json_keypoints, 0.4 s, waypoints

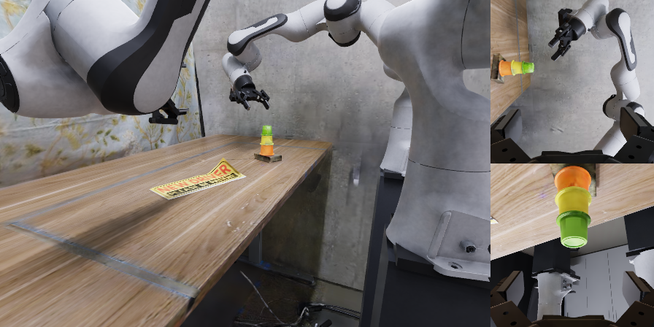R 531 -260 201, -64 45 -62, -58 -82 1, 85. L 498 259 266, 2 -100 0, 1 0 100, 85. Camera 119 753 254, 41 -88 -25, -91 -42 0
{"right": {"points": [607.8, -313.9, 275.8, 561.0, -217.1, 201.0, 500.5, -302.7, 201.6]}, "left": {"points": [496.0, 379.0, 266.2, 498.4, 258.8, 318.3, 497.6, 259.1, 213.4]}}

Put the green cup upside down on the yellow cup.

{"done": true}
